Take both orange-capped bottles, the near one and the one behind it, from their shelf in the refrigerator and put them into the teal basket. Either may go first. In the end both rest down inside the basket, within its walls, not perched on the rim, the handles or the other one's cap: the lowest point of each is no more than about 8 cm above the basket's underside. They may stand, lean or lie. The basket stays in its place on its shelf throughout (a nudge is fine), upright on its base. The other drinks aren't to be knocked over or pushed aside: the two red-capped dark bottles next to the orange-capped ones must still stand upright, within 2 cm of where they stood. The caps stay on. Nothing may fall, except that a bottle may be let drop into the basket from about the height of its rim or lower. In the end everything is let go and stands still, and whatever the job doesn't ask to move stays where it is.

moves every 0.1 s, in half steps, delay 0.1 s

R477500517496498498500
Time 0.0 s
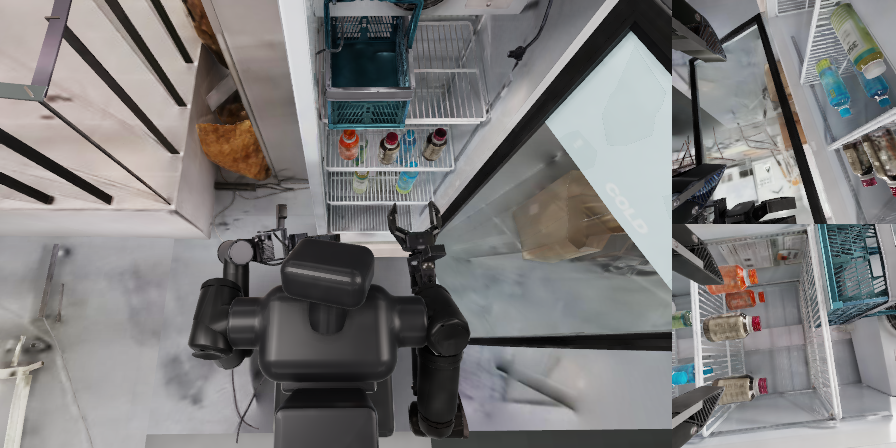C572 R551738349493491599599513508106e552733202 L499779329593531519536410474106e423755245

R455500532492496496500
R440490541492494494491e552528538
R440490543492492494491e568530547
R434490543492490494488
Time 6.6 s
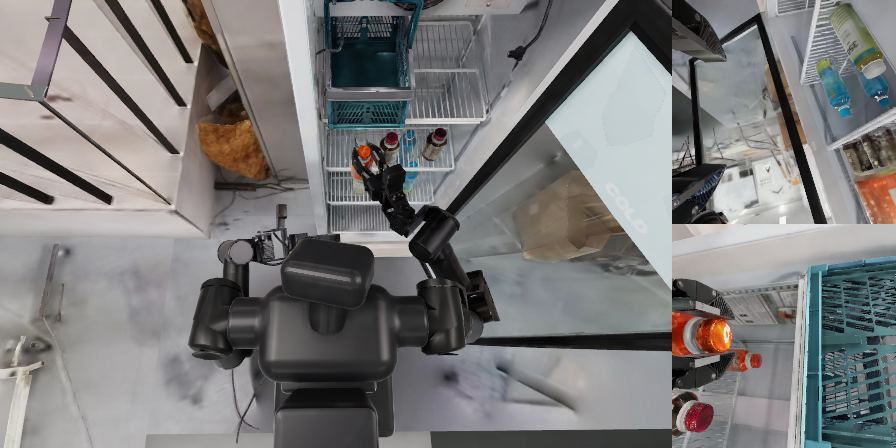C572 R514719377462517591593502538038e585745264 L499779329593531519536410474106e423755245

R526416451502490498490
R524394461500490498490
R521366487506494498490
R518364503506498498490e552414624
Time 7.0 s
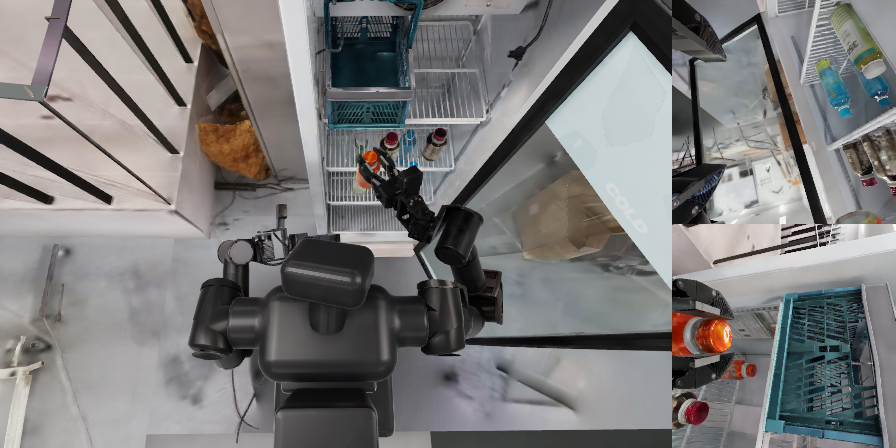C572 R516705366454521586589503546038e589740271 L499779329593531519536410474106e423755245

R512368509e571386605
R508374510506500500490
R504376506506500502490
R506374506506504502490
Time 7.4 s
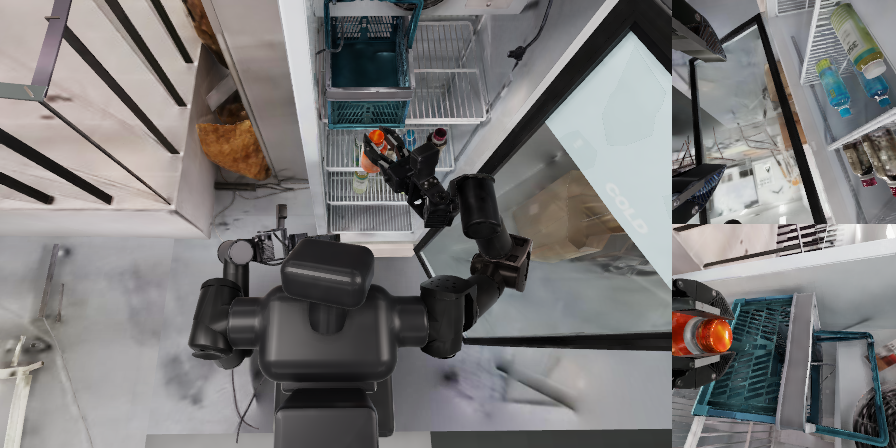C572 R517680366452519586588501548038e599721291 L499779329593531519536410474106e423755245

R506374504508506502490
R504374504508508502490e522384539
R504376504508510504490e515386531
R506374502508510504490
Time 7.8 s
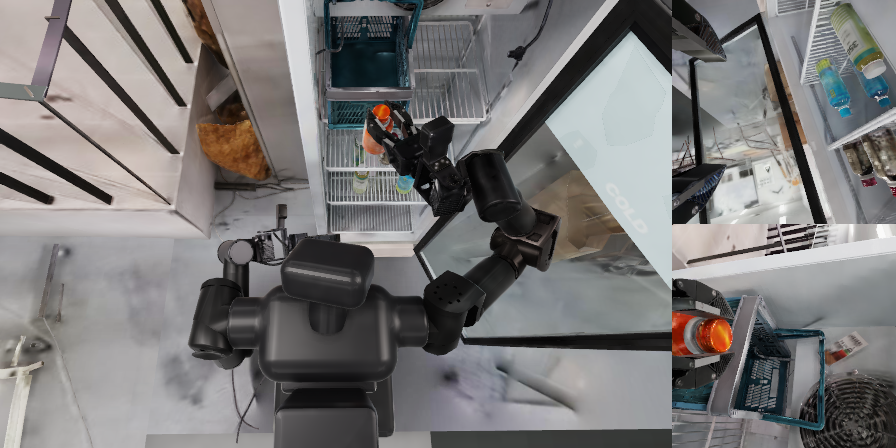C572 R518657367455516588589501545038e603699301 L499779329593531519536410474106e423755245

R504376500508508504490
R502372502510508504490
R502388500508508504490e494406506
R502402500506506504490e502412492
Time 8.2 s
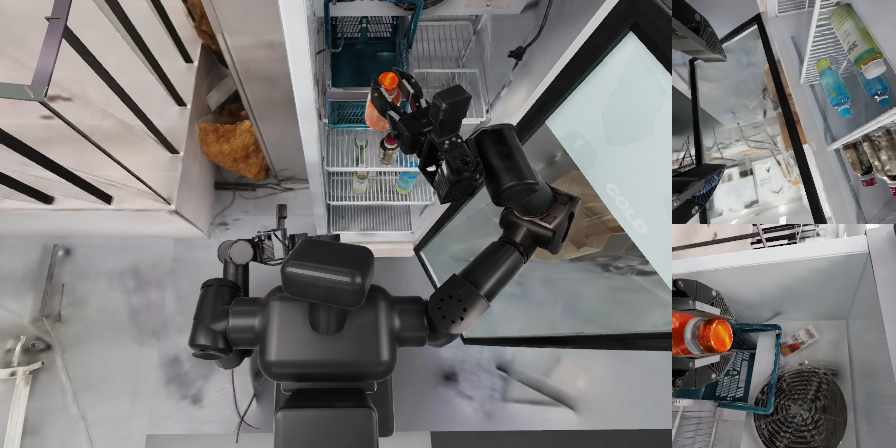C572 R518634367460511591592501540038e601681307 L499779329593531519536410474106e423755245

R506442500504506502490
R504476500
hold
R502496500
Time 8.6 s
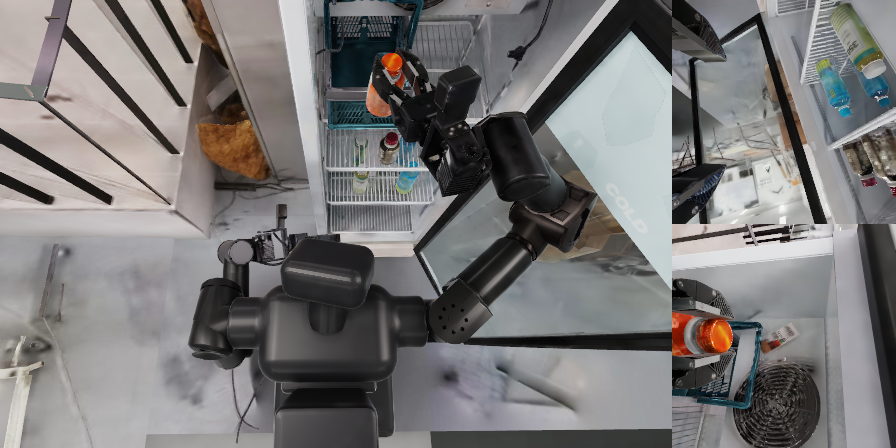C572 R518624367463509592593501537038e601671307 L499779329593531519536410474106e423755245

R502496498
R502496498
R502496500
R502496500
R502496498
R502496498
R502496500
R502496500
R502496498
R502496500
R502496500
R502496498
R502496500
R502496500
R502496498
R502496500
R502496500
R502496498
R502496500
R502496500
R502496498
R495496524
R486496553
R481500567
R481502567e479496519
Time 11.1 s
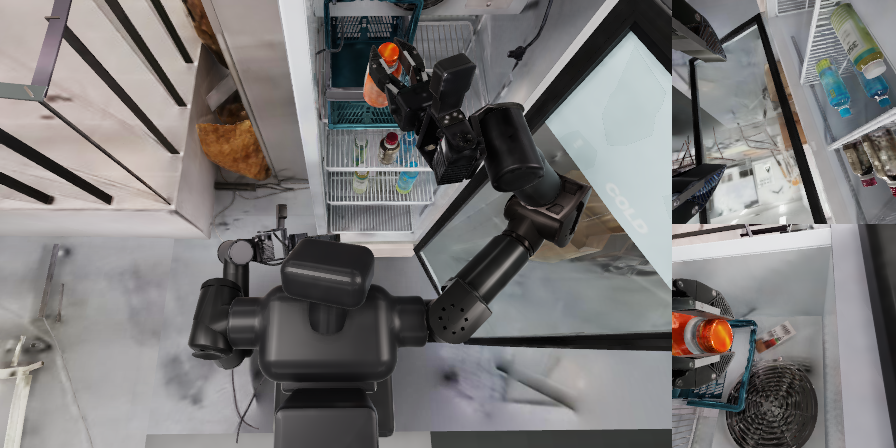C572 R516623374463508593593500537038e599671309 L499779329593531519536410474106e423755245

R481502569e479496517
R481498569
R479498567
R481498567
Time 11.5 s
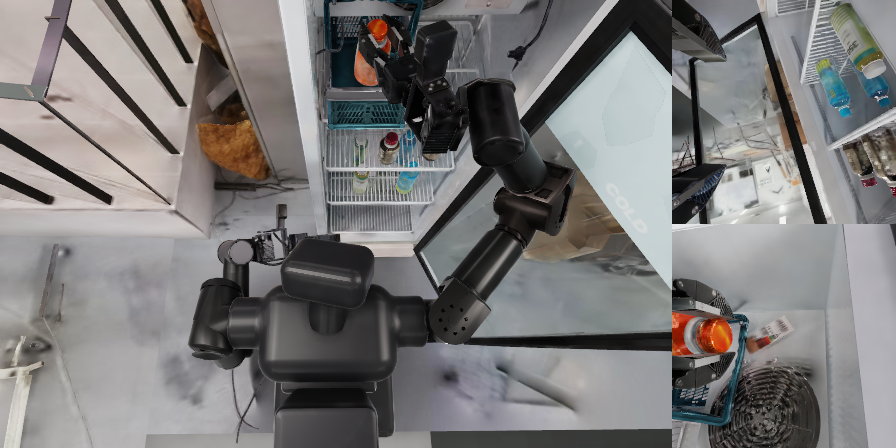C572 R512624388463508592593501537038e593671314 L499779329593531519536410474106e423755245

R485516559
R486534553498502498490
R492556532494504498490
R497568516492506498490
